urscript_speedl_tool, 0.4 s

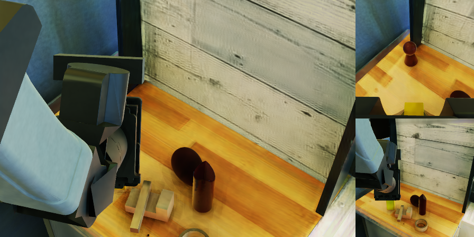R -82 575 425, 3 62 78, 100 1 -5, 26. Camera 627, 0 76 66, 100 0 0

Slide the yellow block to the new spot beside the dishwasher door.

speedl(in_tool([-0.027, -0.025, -0.013, -0.03, -0.01, 0.02]), a=5)
rq_move(185)
